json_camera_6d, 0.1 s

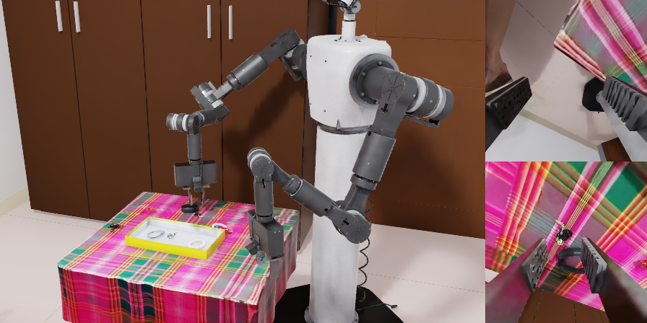R -164 139 2014, 1 95 31, -97 8 -23, 36. L 67 282 1525, 6 94 33, -38 -29 88, 80. Camera 878, 0 -94 -34
{"right": {"position": [-0.164, 0.139, 2.014], "rotation": [0.241, 0.303, -0.922, -0.970, 0.084, -0.226], "gripper": 0.036}, "left": {"position": [0.067, 0.282, 1.525], "rotation": [-0.924, 0.178, -0.338, -0.377, -0.287, 0.880], "gripper": 0.080}}

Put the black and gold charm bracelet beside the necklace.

{"right": {"position": [-0.162, 0.147, 2.017], "rotation": [0.241, 0.300, -0.923, -0.971, 0.080, -0.227], "gripper": 0.036}, "left": {"position": [0.067, 0.282, 1.525], "rotation": [-0.924, 0.177, -0.339, -0.378, -0.287, 0.880], "gripper": 0.080}}
